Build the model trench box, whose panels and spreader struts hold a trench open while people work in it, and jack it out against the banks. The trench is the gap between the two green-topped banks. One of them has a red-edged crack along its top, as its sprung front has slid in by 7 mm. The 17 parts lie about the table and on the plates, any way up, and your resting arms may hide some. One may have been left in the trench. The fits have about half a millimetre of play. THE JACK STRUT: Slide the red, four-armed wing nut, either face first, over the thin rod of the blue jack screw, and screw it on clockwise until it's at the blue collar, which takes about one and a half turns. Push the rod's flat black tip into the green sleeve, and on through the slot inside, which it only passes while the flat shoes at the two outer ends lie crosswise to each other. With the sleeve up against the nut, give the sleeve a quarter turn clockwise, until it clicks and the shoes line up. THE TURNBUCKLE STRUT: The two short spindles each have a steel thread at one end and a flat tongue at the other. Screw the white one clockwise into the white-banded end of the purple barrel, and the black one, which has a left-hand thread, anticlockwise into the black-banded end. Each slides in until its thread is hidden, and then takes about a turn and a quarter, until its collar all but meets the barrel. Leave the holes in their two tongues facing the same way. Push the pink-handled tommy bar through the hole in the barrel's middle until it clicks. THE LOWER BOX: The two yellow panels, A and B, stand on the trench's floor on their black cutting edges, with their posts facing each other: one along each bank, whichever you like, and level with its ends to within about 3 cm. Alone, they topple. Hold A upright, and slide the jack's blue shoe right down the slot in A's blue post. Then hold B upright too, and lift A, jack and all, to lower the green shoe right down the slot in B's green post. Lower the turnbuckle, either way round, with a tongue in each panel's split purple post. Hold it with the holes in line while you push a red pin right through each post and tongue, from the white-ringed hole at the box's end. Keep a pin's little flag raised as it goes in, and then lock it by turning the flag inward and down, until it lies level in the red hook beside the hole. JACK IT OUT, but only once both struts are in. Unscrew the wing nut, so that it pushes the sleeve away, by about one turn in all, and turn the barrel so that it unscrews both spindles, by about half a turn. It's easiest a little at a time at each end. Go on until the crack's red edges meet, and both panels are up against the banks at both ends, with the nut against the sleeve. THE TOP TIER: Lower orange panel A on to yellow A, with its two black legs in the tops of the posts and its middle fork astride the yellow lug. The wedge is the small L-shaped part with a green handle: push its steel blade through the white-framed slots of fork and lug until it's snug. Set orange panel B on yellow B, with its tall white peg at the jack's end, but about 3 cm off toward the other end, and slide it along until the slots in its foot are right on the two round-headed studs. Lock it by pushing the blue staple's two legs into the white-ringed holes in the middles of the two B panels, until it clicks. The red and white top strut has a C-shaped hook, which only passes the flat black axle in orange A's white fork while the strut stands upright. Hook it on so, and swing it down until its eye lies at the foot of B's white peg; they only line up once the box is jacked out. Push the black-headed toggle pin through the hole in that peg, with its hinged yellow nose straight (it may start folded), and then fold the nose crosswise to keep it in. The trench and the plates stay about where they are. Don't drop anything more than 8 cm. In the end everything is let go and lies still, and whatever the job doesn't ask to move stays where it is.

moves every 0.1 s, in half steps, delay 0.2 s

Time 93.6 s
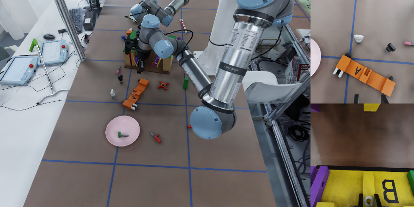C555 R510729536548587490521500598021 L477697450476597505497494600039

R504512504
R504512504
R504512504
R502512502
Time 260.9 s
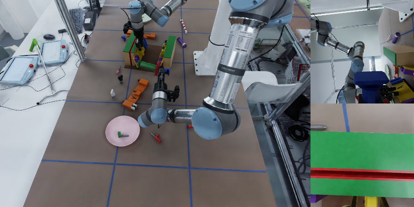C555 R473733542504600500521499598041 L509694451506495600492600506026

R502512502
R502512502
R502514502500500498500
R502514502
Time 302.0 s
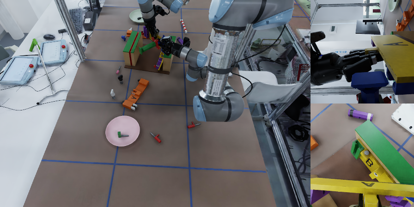C555 R499704535520597516561500421021 L504692509418500557500600499026

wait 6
L500500500498498502490
L500500500496498506490
L500502500496498506490
L500504500
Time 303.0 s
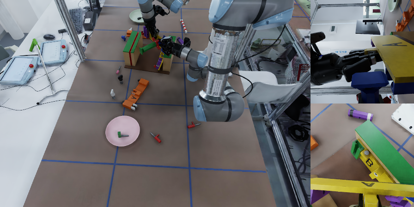C555 R499704535520597516561500421021 L504692509418500557499600499026

L502506500
L502504500
L500504500
L500504500
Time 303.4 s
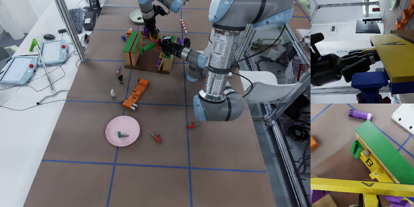C555 R499704535520597516561500421021 L504693509418499557497600498026

L500506502
L500504502
L500506502
L500506500
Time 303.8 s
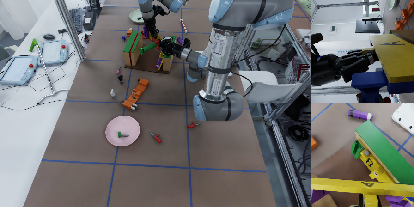C555 R499704535520597516561500421021 L504693509418499557497600497026

L500506500
L500506500
L500506500
L500506500
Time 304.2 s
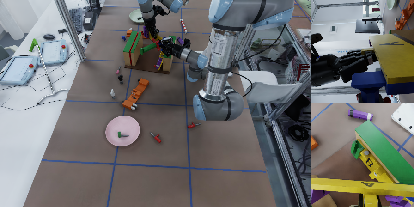C555 R499704535520597516561500421021 L504694509418499557497600498026

L500508500
L500508500
L500510500
L500510500
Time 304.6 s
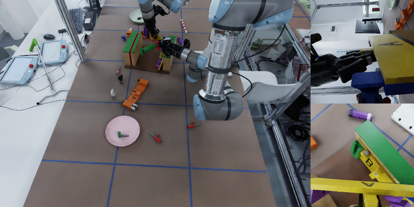C555 R499704535520597516561500421021 L504694509418499557497600498026

L500510500
L500508500
L500508500
L500508500
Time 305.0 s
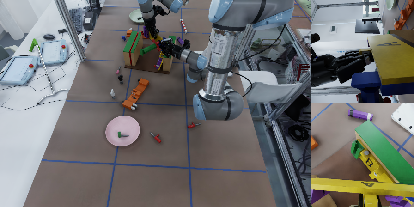C555 R499704535520597516561500421021 L504695509418499557497600498026

L502510500
L502510500
L502510500
L502510500
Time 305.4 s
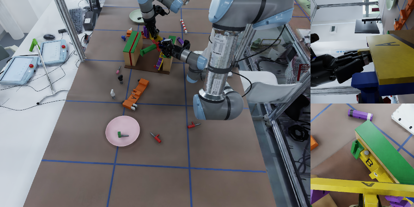C555 R499704535520597516561500421021 L504696509418499557497600498026

L502512500
L500500500
L500500500
hold
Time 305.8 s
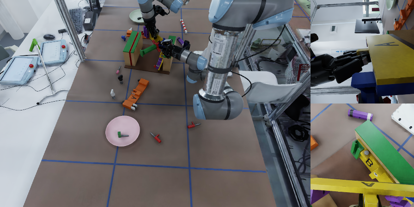C555 R499704535520597516561500421021 L504697509418498557497600498026

hold
hold
hold
hold
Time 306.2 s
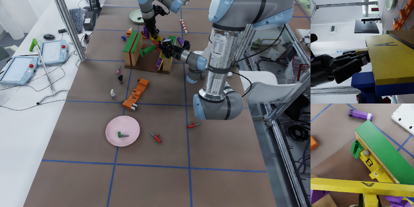C555 R499704535520597516561500421021 L504697509418499557497600498026

L500498500500500502490
L500500500
L500502500
L500504500
L500506500
L500508500
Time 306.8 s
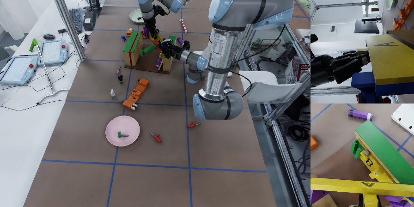C555 R499704535520597516561500421021 L505697509418498557496600497026

L500510500
L500510500
L500510500
L500512500
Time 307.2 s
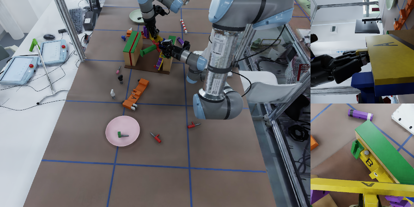C555 R499704535520597516561500421021 L505697509418498557496600498026

L500510500
L500512500
L500512500498500502490
L500512500
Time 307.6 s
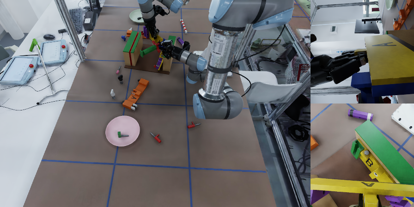C555 R499704535520597516561500421021 L505698509418498557496600498026

L500512500
L500512500
L500500500500500500490
L500500500
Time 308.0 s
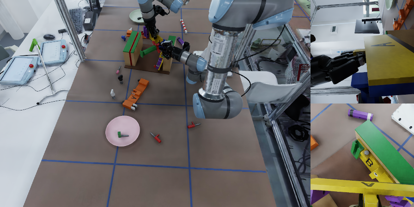C555 R499704535520597516561500421021 L505699509418497557495600498026

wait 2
L500498500500500502490
L502496500498500504490
L502500500
L500506500
L500510500
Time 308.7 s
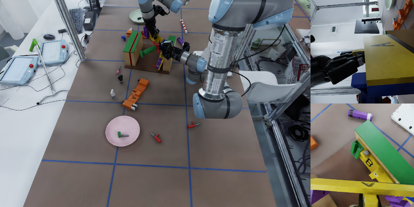C555 R499704535520597516561500421021 L505699509418497557495600497026

L500514500
L500518500
L500520500
L500522500496500502490
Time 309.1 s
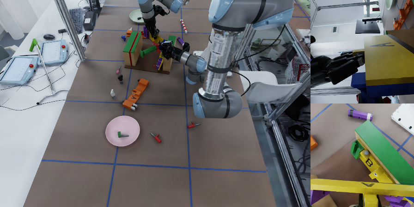C555 R499704535520597516561500421021 L505699509418496557494600498026

L500524500
L502524500
L502524500
L500500500500500500490
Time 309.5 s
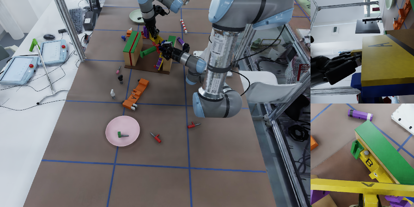C555 R499704535520597516561500421021 L505701510418495557493600498026

L500500500
hold
hold
hold
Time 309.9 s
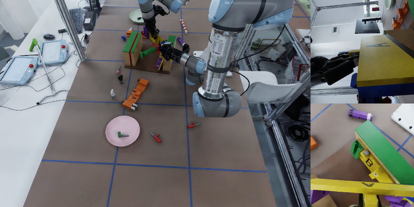C555 R499704535520597516561500421021 L505702510418495557493600498027

hold
L500502500502502494490
L498504502502502490490
L498504502502502490490
L498504502500502492490
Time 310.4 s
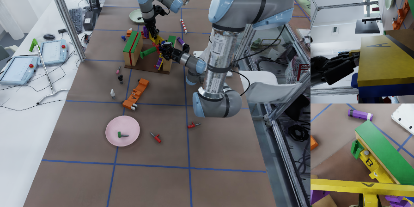C555 R499704535520597516561500421021 L505702510418495557493600498026

L498506502
L500508502
L500512502
L500514500
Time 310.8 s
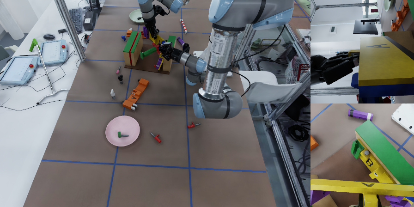C555 R499704535520597516561500421021 L505702510418498557497600499026

L500518500
L500520502
L500518502
L500516502
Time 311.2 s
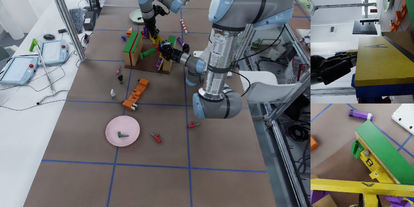C555 R499704535520597516561500421021 L505703510418499557498600498026

L500516502
L500516500
L500514500
L500514500
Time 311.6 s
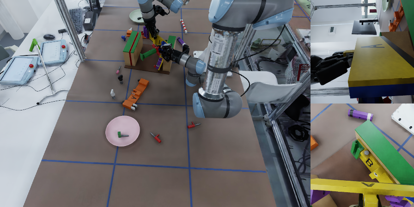C555 R499704535520597516561500421021 L505705510418499558498600498026

L500512502
L500512502
L500510502
L500510502
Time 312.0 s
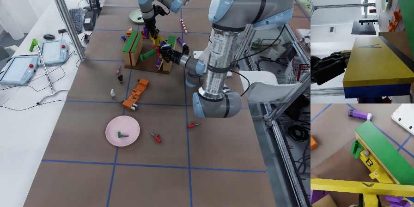C555 R499704535520597516561500421021 L505707510418499558498600498026

L500510502
L500510500
L500510500
L500510500
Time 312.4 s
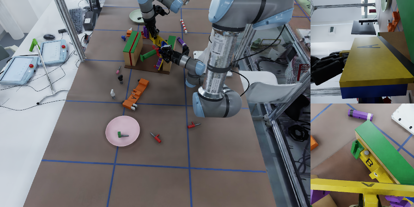C555 R499704535520597516561500421021 L505708510418499557498600498026

L500510500
L500510502
L500510502
L500510502
